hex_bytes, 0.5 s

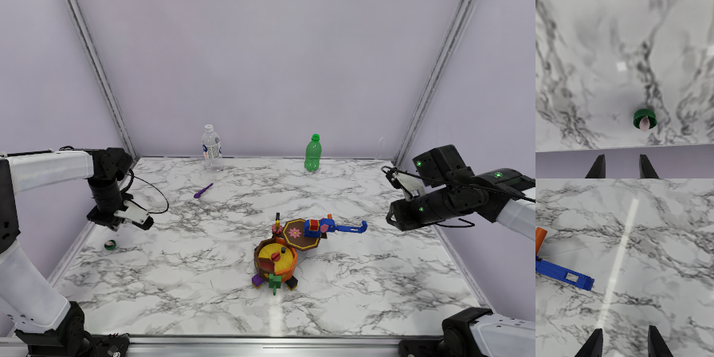R 319 473 421, -14 85 51, 96 -1 27, 29. L -424 574 479, -22 97 10, -18 6 -98, 27. Camera 659, 1 64 77, 100 -1 0

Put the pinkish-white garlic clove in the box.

800800800800800800AF279B88788C7CB7FD865B5A
